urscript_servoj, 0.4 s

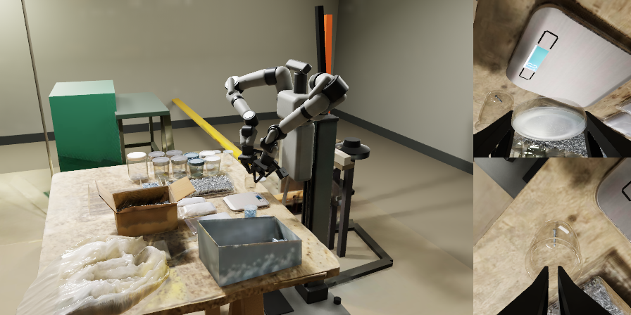R joints -71 42 -96 -136 -13 42 -62, 223 -9 90, -11 3 -99, 71 70 -6, 7. L joints -99 69 -119 -126 -118 -29 9, 244 156 122, 16 -30 -94, 87 49 -1, 55. Camera 917 1698 831, -32 -88 -34, -94 34 0
servoj([-1.2340, 0.7289, -1.6801, -2.3658, -0.2249, 0.7359, -1.0865]) # right
rq_move(234) # right
servoj([-1.7211, 1.2060, -2.0772, -2.2052, -2.0586, -0.5059, 0.1516]) # left
rq_move(100) # left

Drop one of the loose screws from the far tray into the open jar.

servoj([-1.3099, 0.7744, -1.6447, -2.4192, -0.1514, 0.7178, -1.1146]) # right
rq_move(236) # right
rq_move(128) # left
